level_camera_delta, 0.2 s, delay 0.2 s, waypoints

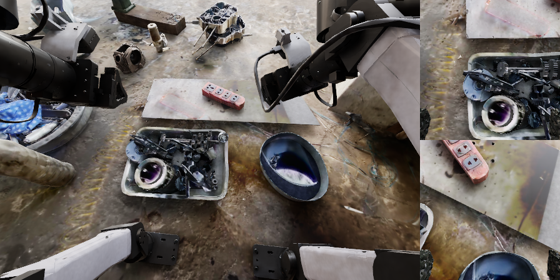R 161 333 315, -17 87 47, 93 -1 36, 90. L -232 252 239, 3 89 46, 99 1 -10, 94. Camera 557, -4 88 47, 100 5 0

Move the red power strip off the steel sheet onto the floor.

R459516550507477502499
